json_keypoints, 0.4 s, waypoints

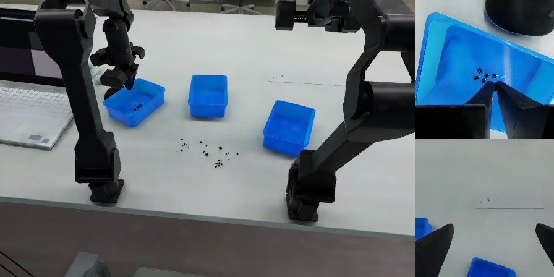R 351 -232 281, 76 -2 -65, -1 -100 1, 86. L 330 263 83, 1 0 -100, 100 -10 1, 4. Camera -341 -42 557, 70 6 -71, 10 -100 1
{"right": {"points": [259.8, -230.5, 359.4, 351.4, -179.5, 280.6, 350.5, -285.2, 282.0]}, "left": {"points": [329.5, 263.0, 203.2, 342.0, 261.8, 83.3, 318.3, 264.1, 83.2]}}

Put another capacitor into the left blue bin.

{"right": {"points": [259.9, -230.4, 359.5, 351.5, -179.2, 280.8, 350.7, -285.0, 282.2]}, "left": {"points": [329.4, 262.3, 204.9, 348.9, 260.4, 85.0, 311.0, 264.1, 84.8]}}
